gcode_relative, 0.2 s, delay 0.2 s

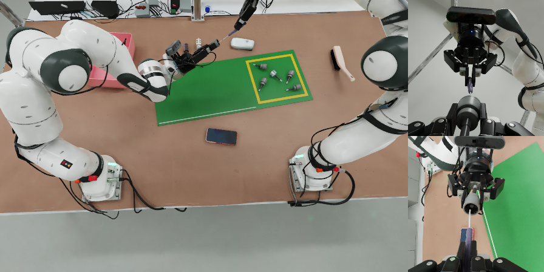R 451 -136 433, -41 48 -77, 85 -10 -52, 10. L 424 -46 365, 13 -83 54, -83 20 52, 30. Camera -174 26 1018, 31 -2 -95, -4 -100 1

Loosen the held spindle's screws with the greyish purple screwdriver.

T1 G91 G1 X-2.0 Y0.6 Z-0.8 A0.0 B0.0 C0.0 S0.3
T2 G91 G1 X0.2 Y-0.1 Z0.3 A0.0 B0.0 C0.0 S0.0
